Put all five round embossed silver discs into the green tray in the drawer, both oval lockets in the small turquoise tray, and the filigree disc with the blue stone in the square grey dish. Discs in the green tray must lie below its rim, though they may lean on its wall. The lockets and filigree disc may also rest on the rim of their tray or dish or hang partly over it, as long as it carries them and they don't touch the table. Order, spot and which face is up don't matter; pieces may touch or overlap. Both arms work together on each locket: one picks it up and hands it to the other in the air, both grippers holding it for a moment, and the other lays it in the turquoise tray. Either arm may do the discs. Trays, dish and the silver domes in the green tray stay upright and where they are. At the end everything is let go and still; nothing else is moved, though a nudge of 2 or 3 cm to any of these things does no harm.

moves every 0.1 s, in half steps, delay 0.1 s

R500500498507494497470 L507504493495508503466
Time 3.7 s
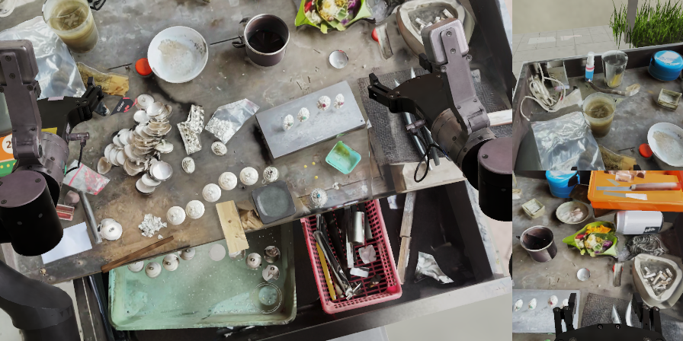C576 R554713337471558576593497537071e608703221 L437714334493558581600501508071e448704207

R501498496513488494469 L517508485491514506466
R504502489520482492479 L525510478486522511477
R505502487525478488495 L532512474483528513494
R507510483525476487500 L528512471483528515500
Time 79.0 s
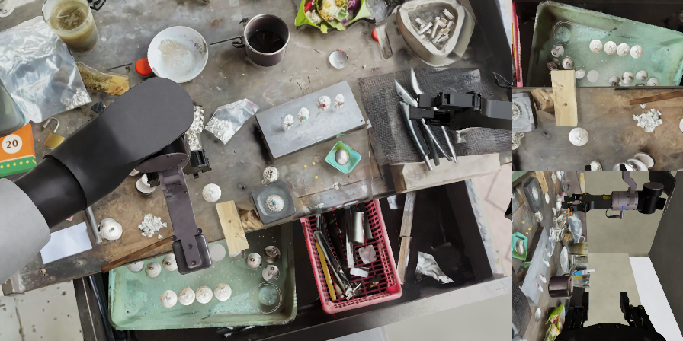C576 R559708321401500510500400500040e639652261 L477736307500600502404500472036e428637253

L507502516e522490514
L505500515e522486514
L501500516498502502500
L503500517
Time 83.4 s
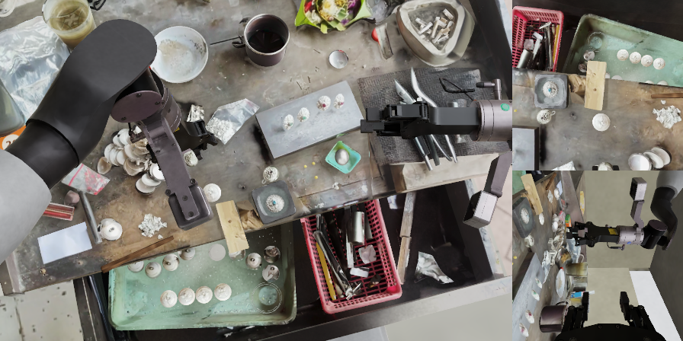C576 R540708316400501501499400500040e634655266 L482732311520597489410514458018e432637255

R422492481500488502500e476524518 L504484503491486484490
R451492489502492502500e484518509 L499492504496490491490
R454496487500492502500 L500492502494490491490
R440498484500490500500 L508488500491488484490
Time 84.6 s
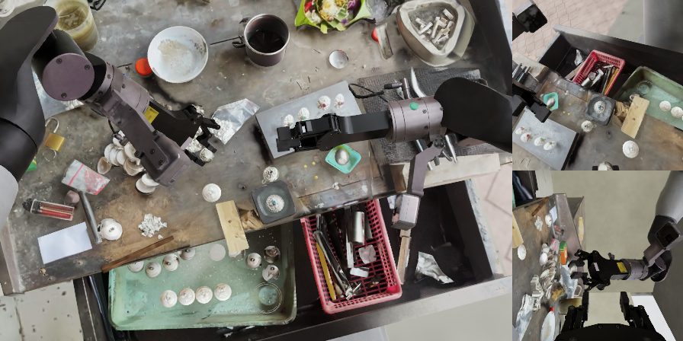C576 R512707309401500485500400501040e623662274 L488722310561576480438530427018e430641253

L515484497483478474490e495512495
L509490496484480477490
L513488496483480474490
L515488497481478474490
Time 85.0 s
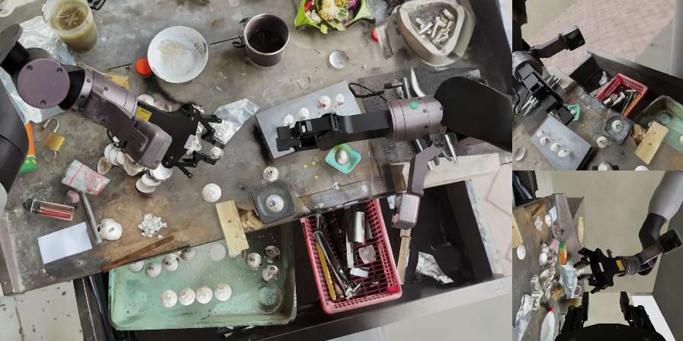C576 R512707309401500485500400500040e623662275 L492718310578560481456531416018e428644251

L517488497483478474490
L517490495483478474490e488516488
L520488494481478474490e488516488
L518492491482480476490
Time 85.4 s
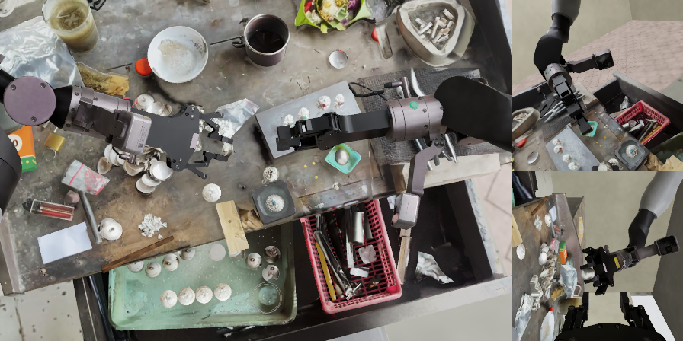C576 R512707309401500485500400500040e623661275 L496714309591541489477526406018e425649248

L520490494483480474490
L520488494481480472490
L519488496481478474490
L517490495482480476490
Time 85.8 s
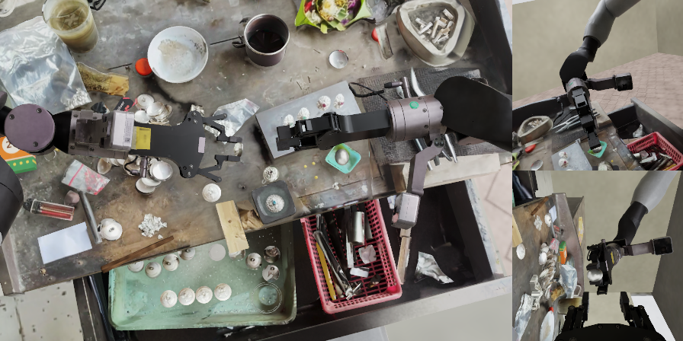C576 R512707309401500485500400500040e623661275 L500711309598522500496516401018e422653245

L511492494489488484490
L509496496492490486490
L513492498490488486490
L513494494489488486490
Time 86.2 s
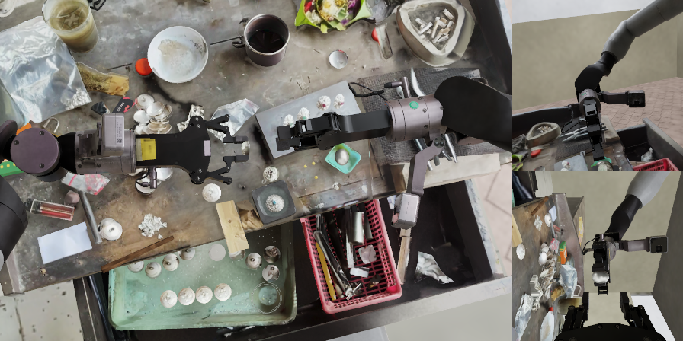C576 R512707309401500485500400500040e623661275 L502709308599510508507509401018e420656241

L509494496492492488490
L509496498492492488490
L510492500490488486490
L507496497492492490490
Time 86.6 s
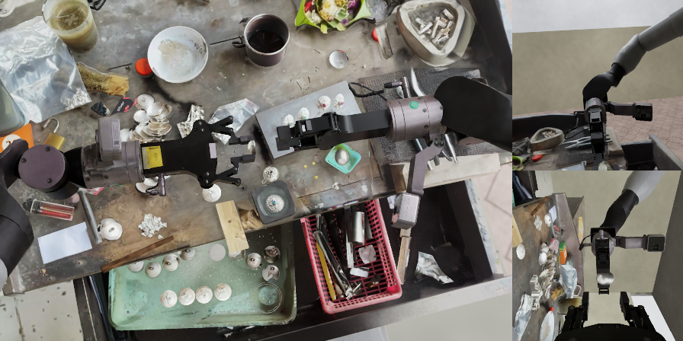C576 R512707309401500485500400500040e623661275 L505707308599501515515502401018e419658239

L503500496
hold
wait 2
R487498491
R476494485
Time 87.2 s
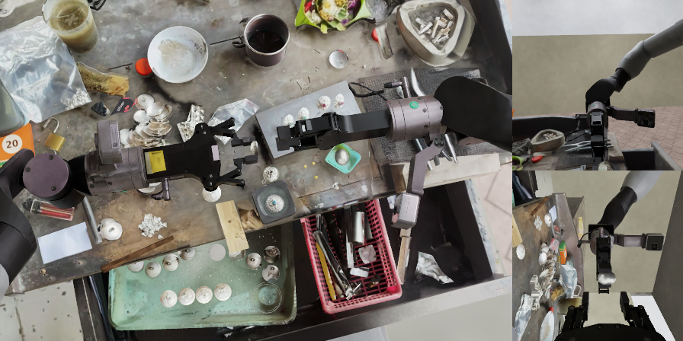C576 R511707309401501485499400500040e623662275 L505707308599500516516500401018e418659238

R475492483
R485496491
R489498496
R487498495
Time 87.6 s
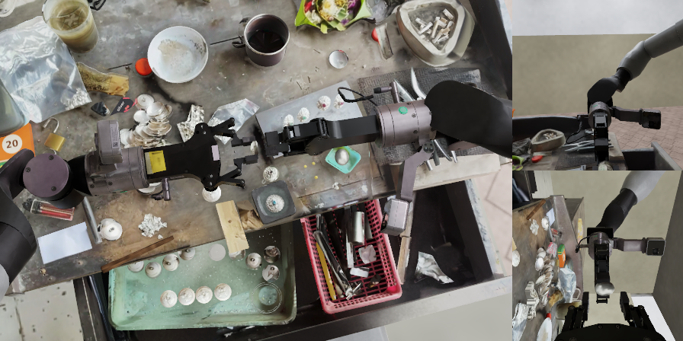C576 R507706307401500485500400501040e622662275 L505707308599500516516500401018e418659238

R485498495
R485498495
R485498495
R485498495
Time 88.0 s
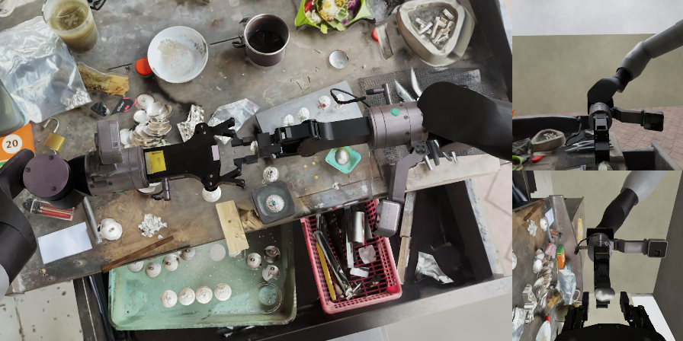C576 R504706306401500485500400501040e621662275 L505707308599500516516500401018e418659238

R491498496
R496500497
hold
hold
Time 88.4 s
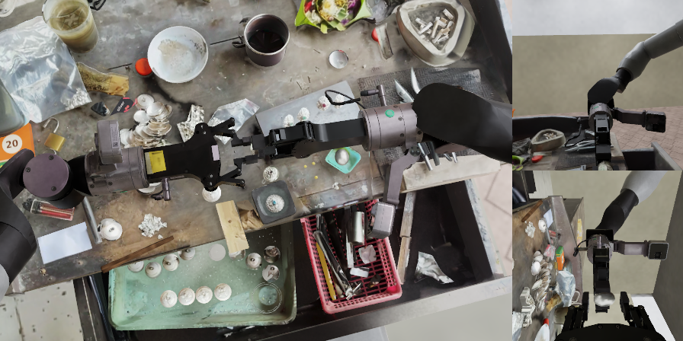C576 R503706306401500484500400501040e620663276 L505707308599500516516500401018e418659238

R500500500502500500461
R500500500502500500461
R500500500500500500473
R500498500500502500478
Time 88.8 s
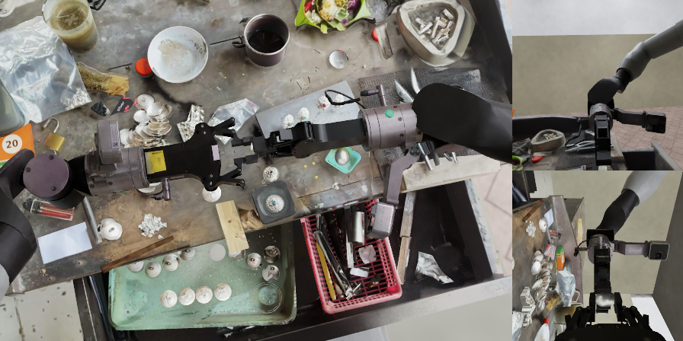C576 R503706306401500484500400500023e620663276 L505707308599500516516500401018e418659238

R500498500500502500478
R500498498500500502478
R500500500
hold
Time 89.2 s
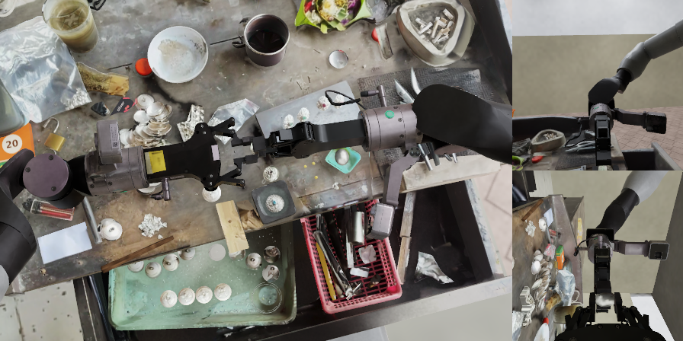C576 R503706306401500485500400500023e621663276 L505707308599500516516500401018e418659238

hold
hold
L500502500500500500519
L500500500500500500519
L500500500500500500515
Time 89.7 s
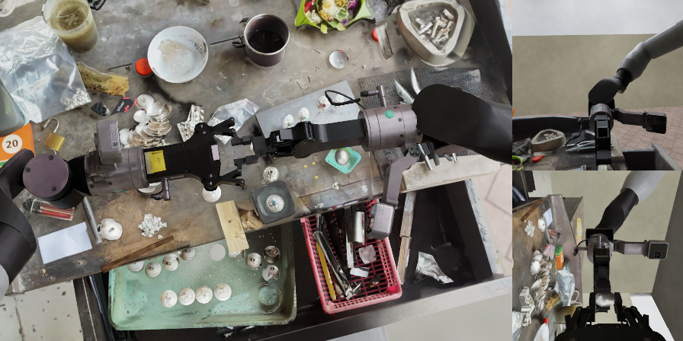C576 R503705306401499485501400500023e620663276 L505707308599500516516500401033e418659238

hold
hold
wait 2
R524506503501500496490 L481506494502502502500
R546510507502500492490 L461512490503504507500
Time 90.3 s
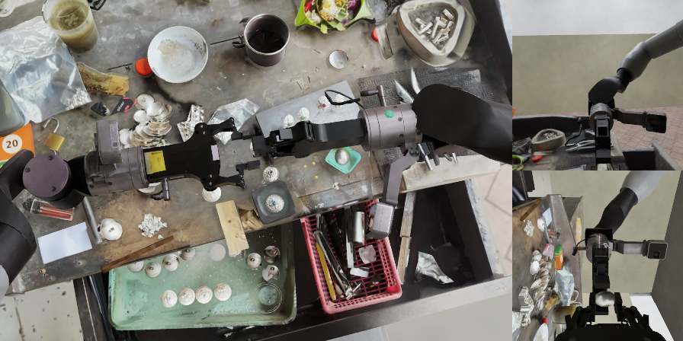C576 R504706306401500485500400500023e622662275 L504707307599500514514500401036e418658238

R545514509502502480490 L462518497506506520500
R533512508504502468490 L476516499510510531500
R527510507507500465490 L485510501510512532500
R525510507506500467490 L488512500510514532500
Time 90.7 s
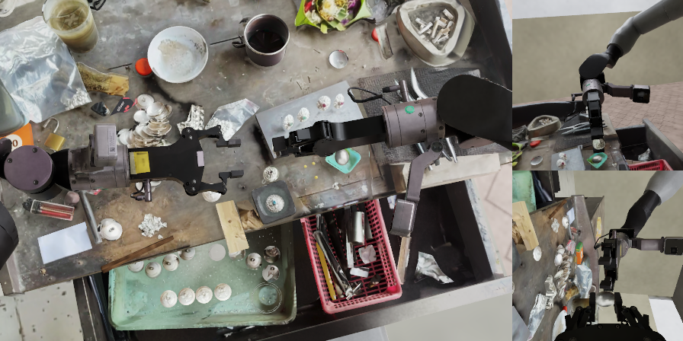C576 R512710307403521486479402498023e627656273 L499712306598518508506507400036e417653239

R524512505504500466490 L490516498510514532500
R524514505505500464490 L492516498510514531500
R525512507507500465490 L494516499510514531500
R525512507506500467490 L494516499510514532500
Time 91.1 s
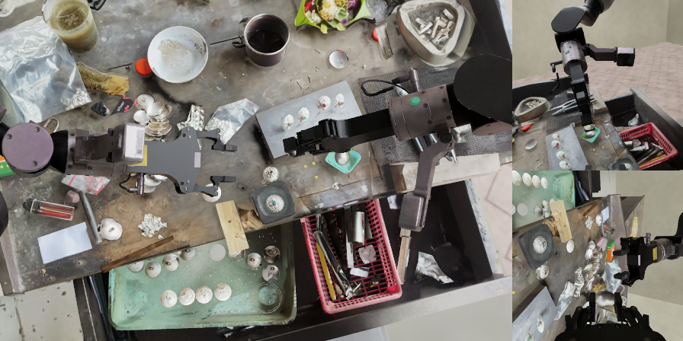C576 R517714308412546487454411495023e630650273 L496717305591541500493514401036e417646241

R523512507506500467490 L494514497510514532500
R523514507507500465490 L494516497510514532500e504476509
R523514508507502465490 L494516497510514532500e506480509
R521514508506502467490 L498512500511514529500
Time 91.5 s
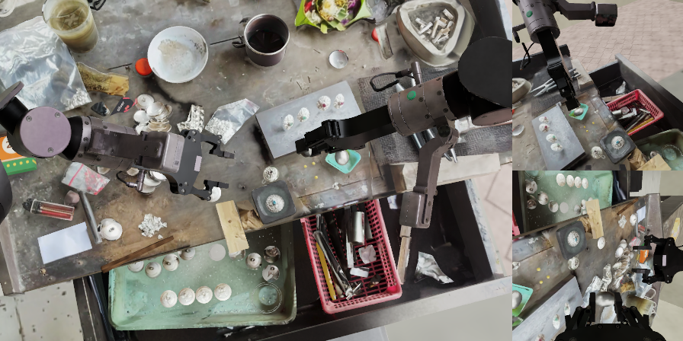C576 R522719310427568490433426493023e630645274 L494721304578563495479517404036e419640244

R520514504504500466490e488492512 L498514500510516531500
R522514504505498464490e483494515 L494518497508516532500
R517512505506500467490 L496516497510514532500
R517512507506500467490 L494516497510514531500
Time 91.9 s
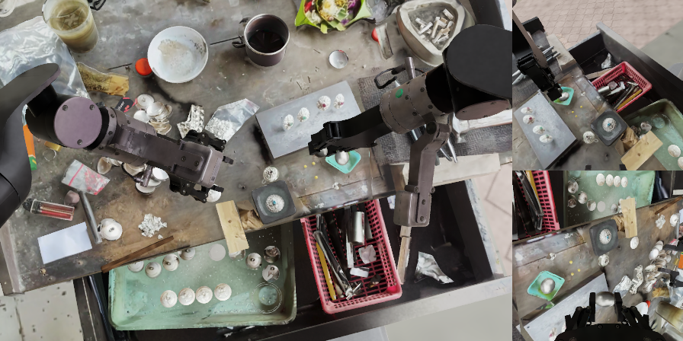C576 R527723311447585493416447491023e626643277 L492726303560580492465517408036e422634247

R520514504504500466490 L495516495508516530500
R521514506505500464490 L494518497510514532500
R521514506505500464490 L496518497510514532500
R521514508507500465490 L495518495508516532500
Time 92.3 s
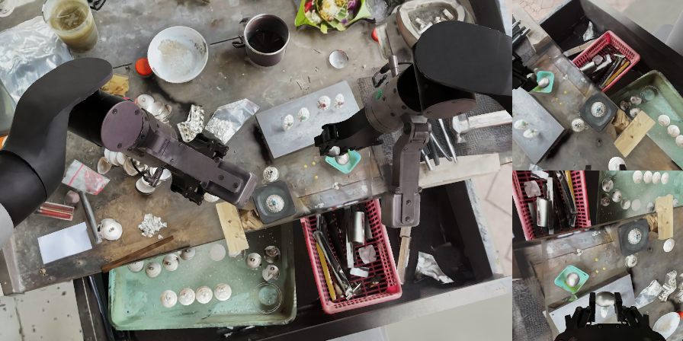C576 R532726311471596496405471490023e620640282 L491730303539592493452514413036e426629250

R521514506506500467490 L495516495508516530500e525490517
R517512505503498472490 L497514495507514526500e520496514
R511510504502500480490 L503510494505508517500
R509508504503500484490 L501510494505508517500
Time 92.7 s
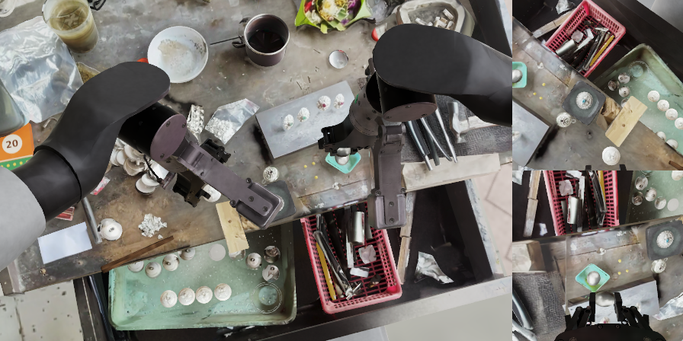C576 R536729312491600498401491490023e612638286 L489733302520598495442508419036e432626254

R509506504503500484490e471474513 L494512497506510522500
R509504504503500486490e469468514 L496512497506510522500
R507500507503500493490 L497512495506510520500
R503498505 L497512495504510519500e518506512
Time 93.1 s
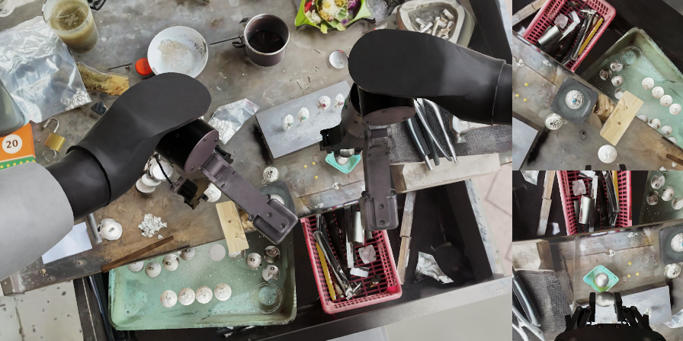C576 R537731313499600500401499489023e608635289 L488736302505600499436503423036e436625257

L499506496502506511500e507510505
Re493484503 L507502497
Re493486503
R503498505
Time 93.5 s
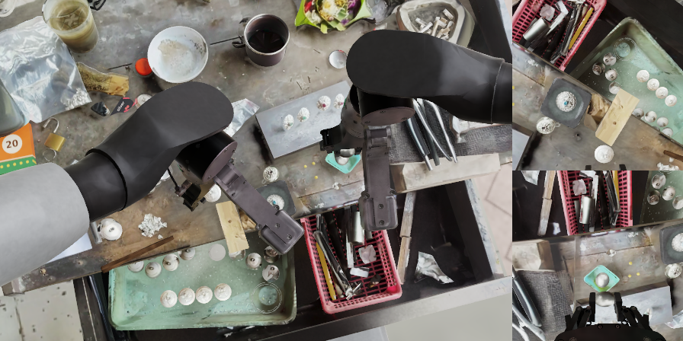C576 R537730313499600500401499490023e607634289 L488736301500600500434500425036e438626258

hold
hold
hold
hold
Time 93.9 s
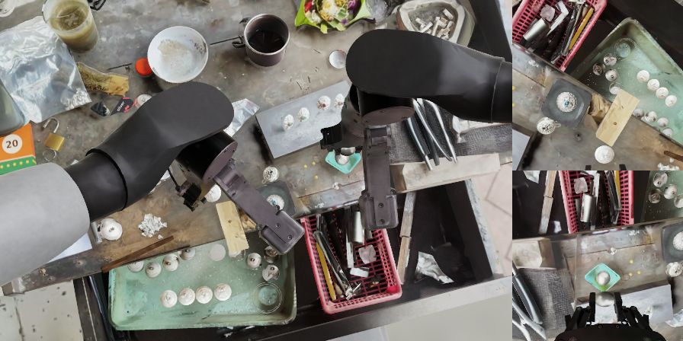C576 R538730313500600500401500490023e607634289 L488736301500600500434500425036e438626258

R500516502 L500514500
R500530502 L500526500
R502536498 L498530498
R501522496e485496505 L500518498
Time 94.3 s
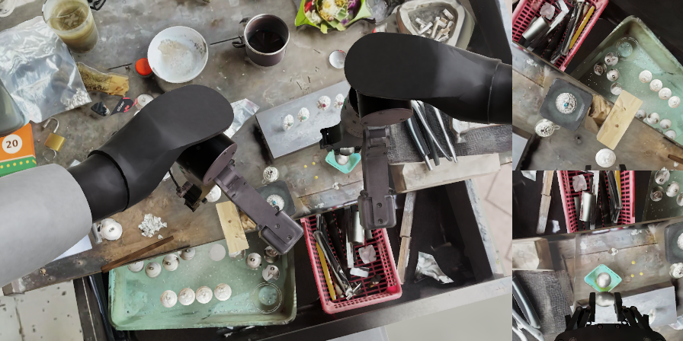C576 R538735314499600500401499490023e606634289 L488740301501600500434501425036e438628258

R500518498e485492505 L500514498
R500514502 L500516498e494522499
R502516500 L498516498e494524499
R500518498 L501514496
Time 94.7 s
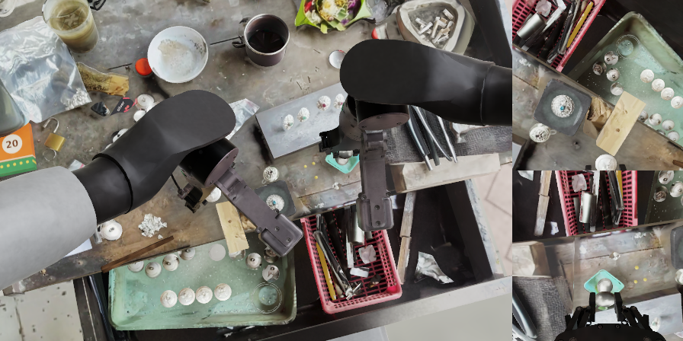C576 R538738314499600500401499490023e604635290 L488743301500600500434500425036e438631258

R500518498 L500512500
R500518498 L500514500
R500516498 L500512500
R500508498 L500506498
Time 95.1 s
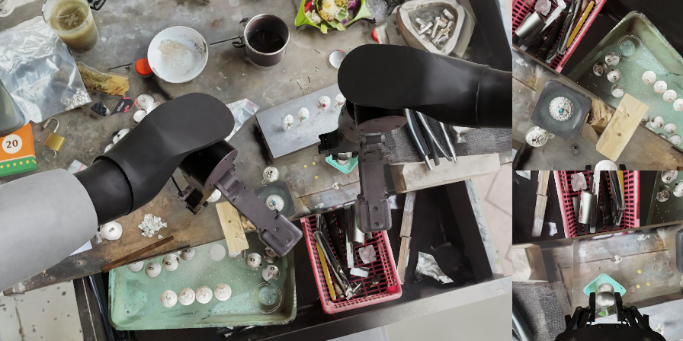C576 R538741314499600500401499490023e604636290 L488745301501600500434500424036e438633259

R498504498
hold
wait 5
R500500498500500498518 L500500500500500500465
R500500498500500498518 L500500500500500500465
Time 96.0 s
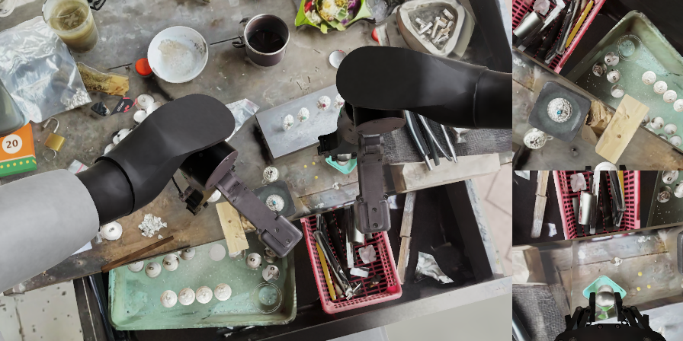C576 R537741314500600500401500490024e603636290 L488745301500600500434500425027e438633259

R502500498500500500515 L500500500500500500474
R502500500500500500505 L500500500500500500474
L500500500500500500474
hold
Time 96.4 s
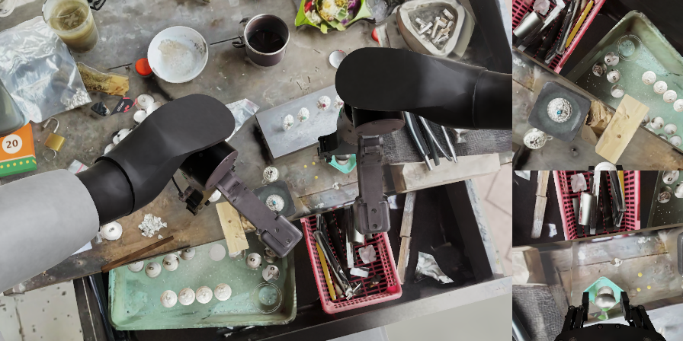C576 R538741313500600500401500490040e603635290 L488745301500600500434500425027e438632258

hold
R500480500 L500482500
R500460500 L500462500
R497446504 L500450502
R497446506 L499448504
R497466504 L499468504
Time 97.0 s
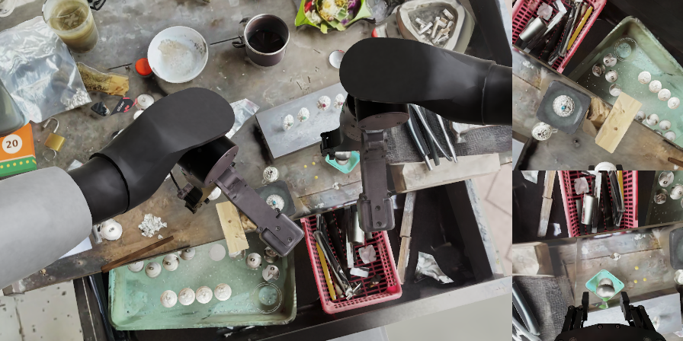C576 R538733313501600500401501490040e605633290 L488737301500600500434500425027e437629258

R497486504 L499488504
R498496502
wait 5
R517488505 L484500477502508502490
R536478513 L468500455506516503490
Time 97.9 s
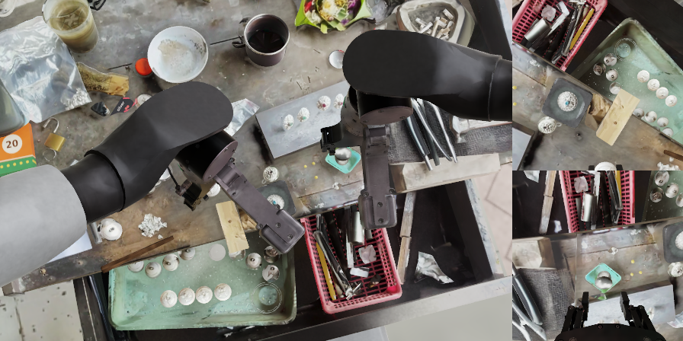C576 R539730314500600500401500489040e607631288 L487736300500600501432500426028e435626256

R548470517 L458500443506520503490
R551470518 L456500441504522503490
R550470518e530470481 L458500441504522503490e447496459
R550470518e528468481 L458500441506520503490e444504452
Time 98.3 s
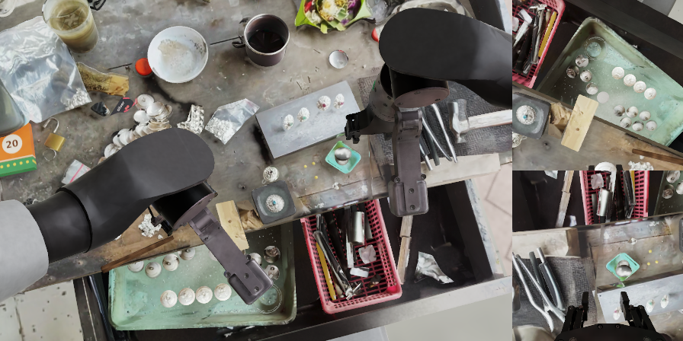C576 R548724317500600500401500490040e614627285 L478735289497600506422501438028e427623249

R550468518 L462500436504520501490
R548470517 L461500437504520503490
R542476514 L460500441504522503490
R534480513 L461500439504522503490e444520432
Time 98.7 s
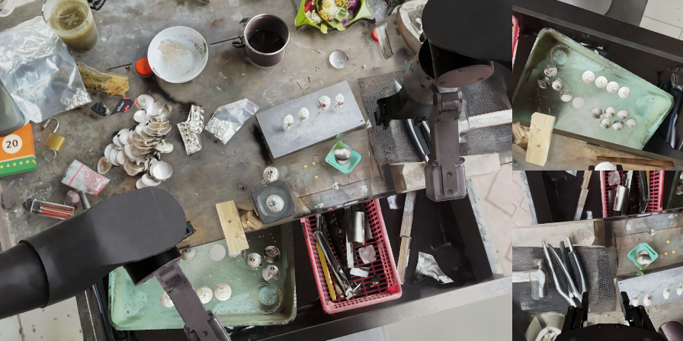C576 R557718320500600500401500489040e619623281 L470735277497599510413502451028e416623239

R531484510e511478488 L459500439504520503490e438532423
R519492506e501478494 L467516437502520500490
R507496503 L465526438504524503490
L473524452502518500490e467532441
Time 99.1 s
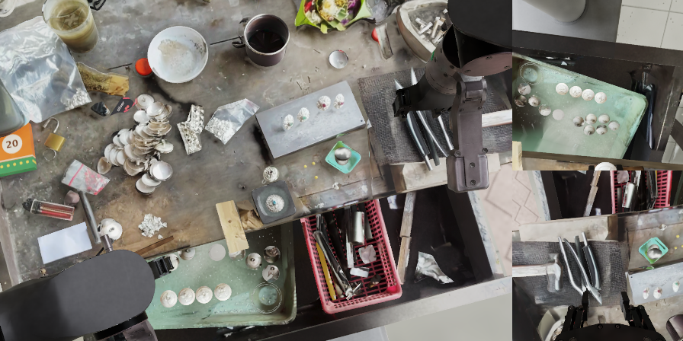C576 R561716322500600500401500490040e621620279 L462737266496599515406501467028e408627227

L486540469e477552463
L494564480
L493570482
L494572487e501558504
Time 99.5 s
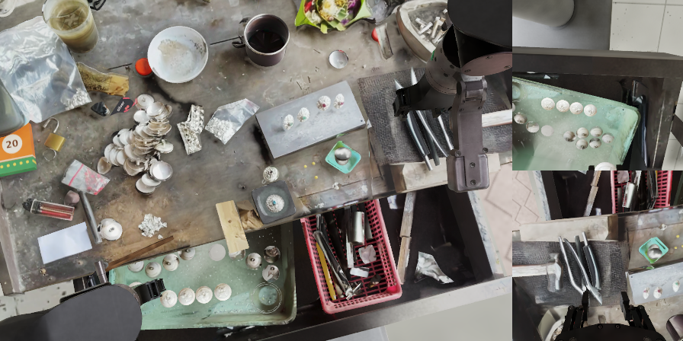C576 R561716322500600500401500490040e621620279 L459747262497599516405502469028e405635222

L498576491e503568505
L502574490
L503572494
L501566496e513552509
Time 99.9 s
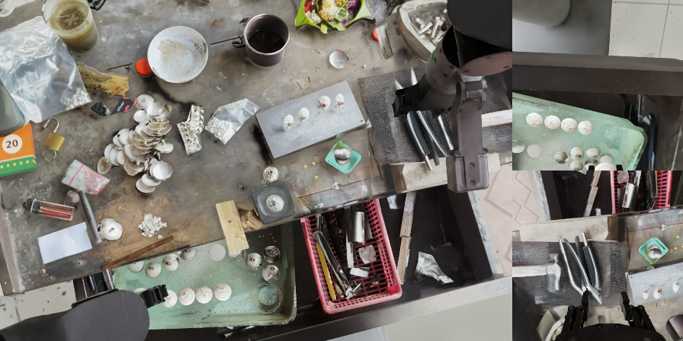C576 R561716322500600500401500490040e621620279 L459762262497599516405502469028e406645224

L499558494e508550500
L502548492
Re496490501 L503528496
Re496490501 L502522500
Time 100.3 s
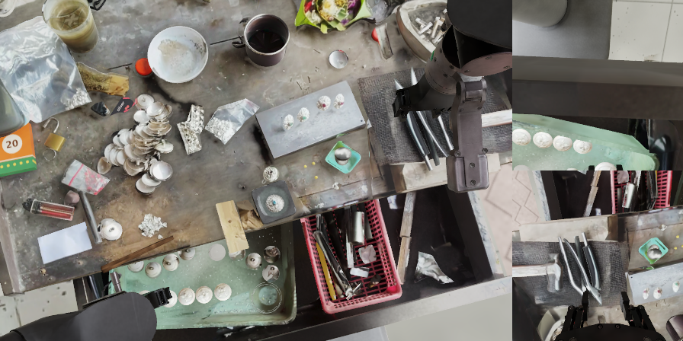C576 R561716321500600500401500490040e621620279 L459770261497599515405501469027e408652225

L502522500
L502522498e505524495
L502520498e503524493
L501520496
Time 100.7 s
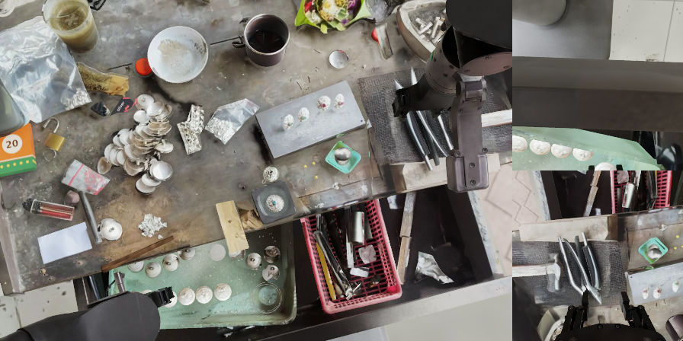C576 R561716322500600500401500490040e621619280 L459774261497599515405502469028e409655226

L498518498
L502516500
L502514500
L502510500
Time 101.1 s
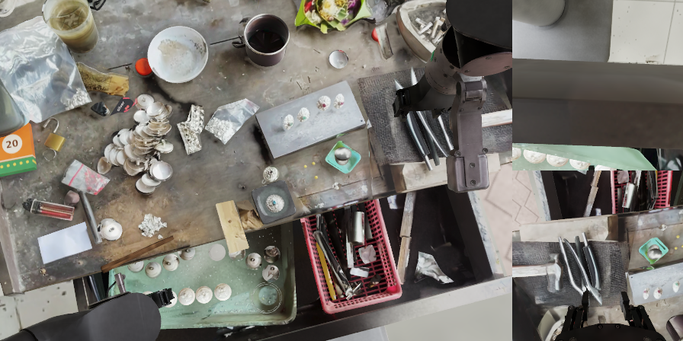C576 R561716322500600500401500490040e620619280 L459777261497599515405501469027e409657226

L502504498
hold
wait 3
L502500498500500500514
L502498500500500500510
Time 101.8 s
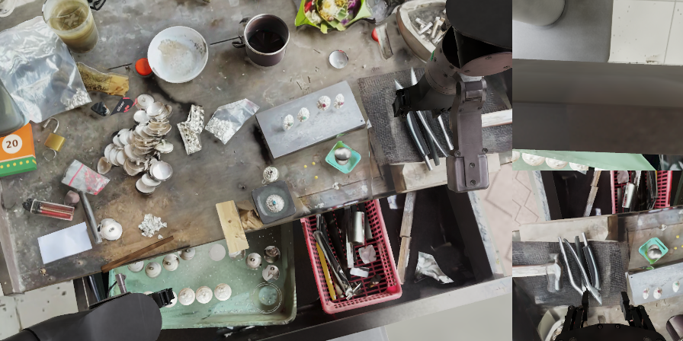C576 R561716322500600500401500490040e620619280 L459778261497599515405502469028e409657226

L500482500500500500507
L500464500
L498434502
L497410504
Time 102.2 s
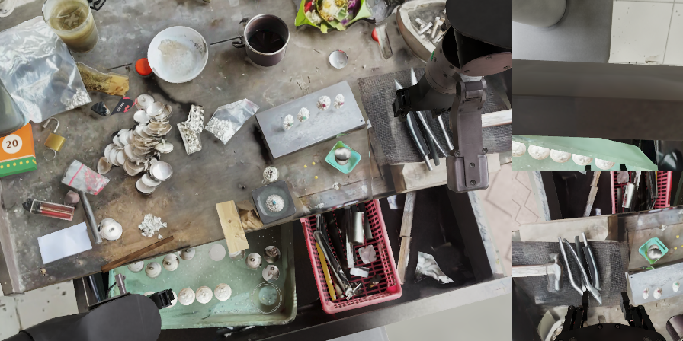C576 R561716322500600500401500490040e620619280 L459771260496599514405501469036e407653223

L498396508
L498394508
L498394508
L498394508
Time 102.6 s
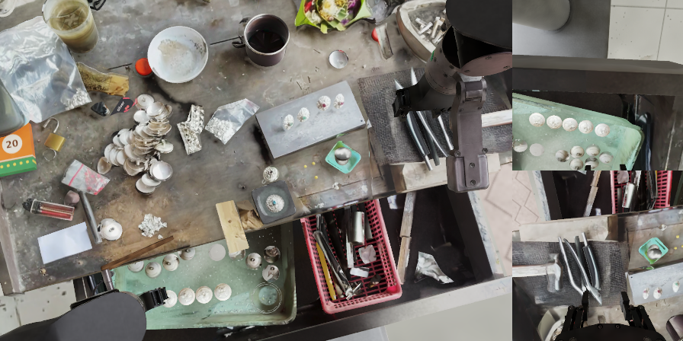C576 R561716322500600500401500490040e620619280 L459750260497599514405501469036e403644216

L498392508
L498392510
L498410510
L498426510
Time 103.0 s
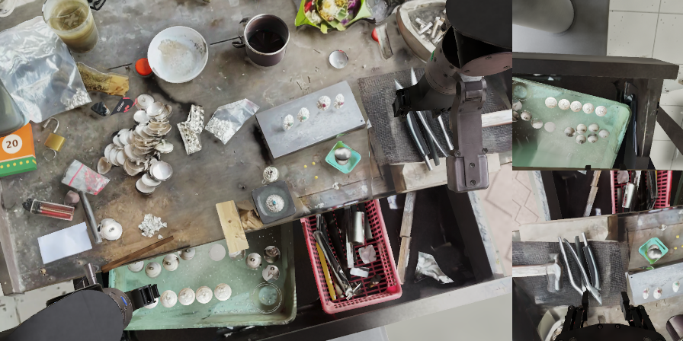C576 R561716322500600500401500490040e620619280 L459730260497599514405501469036e401637209

L499458506
L498484508
hold
hold
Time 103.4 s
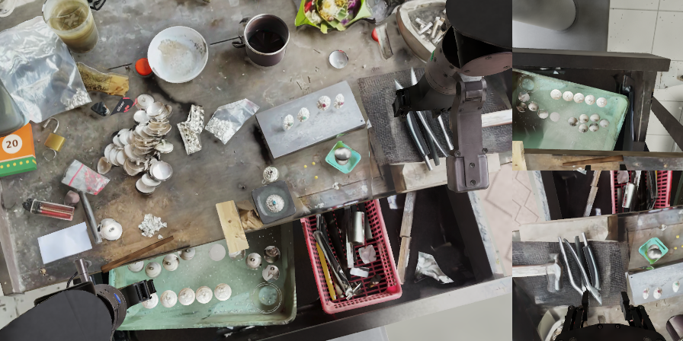C576 R561716322500600500401500490040e620619280 L459725261497599515405502469036e400635207

hold
hold
hold
hold
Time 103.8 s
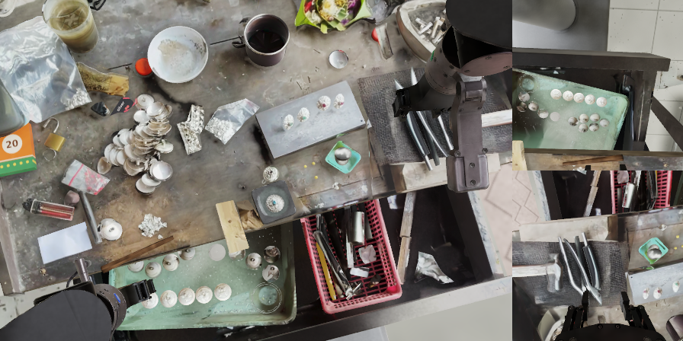C576 R561716322500600500401500490040e620619280 L459725261497599515405502469036e400635207

hold
hold
hold
hold
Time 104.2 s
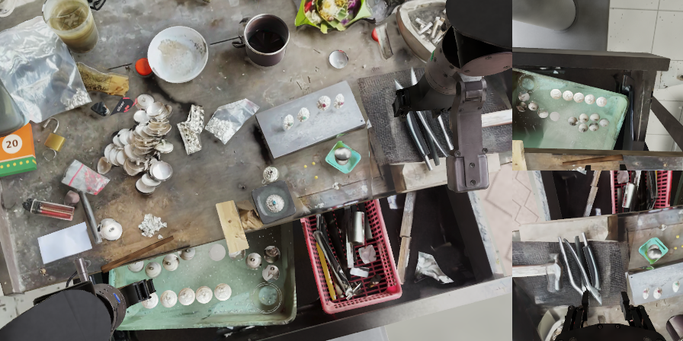C576 R561716322500600500401500490040e620619280 L459725261497599515405502469036e400635207

hold
hold
hold
hold
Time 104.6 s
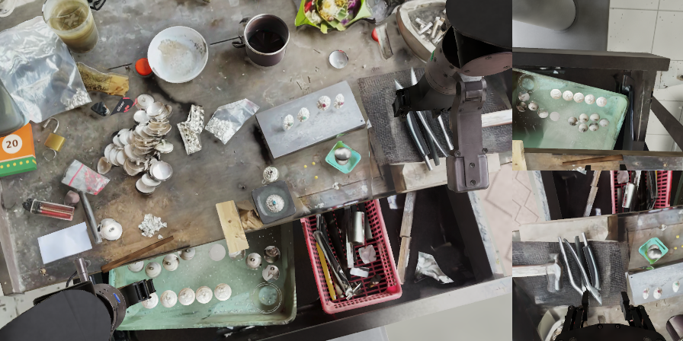C576 R561716322500600500401500490040e620619280 L459725261497599515405502469036e400635207

done
